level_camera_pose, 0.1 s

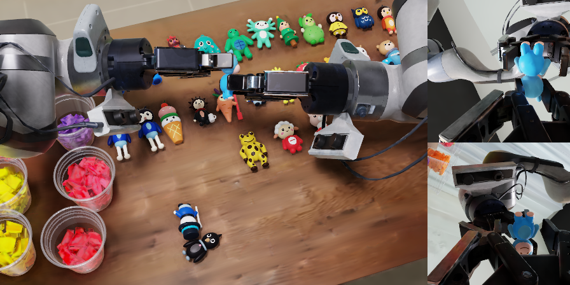R 22 649 459, -98 -17 -7, 18 -85 -49, 55. L 18 633 486, 98 -17 -9, 20 83 51, 26. Camera 864, 0 87 49, 100 0 0
R505662365402483493518415451055 L504658372598483491520583551026

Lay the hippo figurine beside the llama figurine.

L504658372598483491520584551000
